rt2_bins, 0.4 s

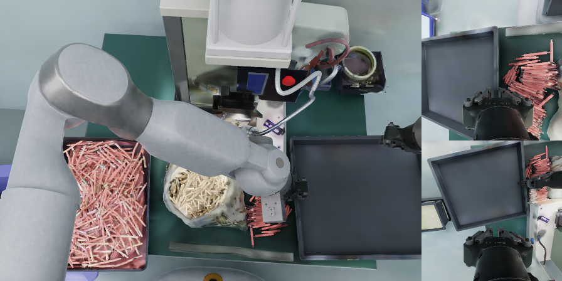R 405 -332 200, 25 4 -97, 16 98 8, 14. L 322 -190 17, 4 -43 -90, -8 90 -43, 19. Camera 95 9 1009, 34 2 -94, 6 -100 0

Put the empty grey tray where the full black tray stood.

0 128 128 128 128 128 128 222 126 139 156 126 126 127 206
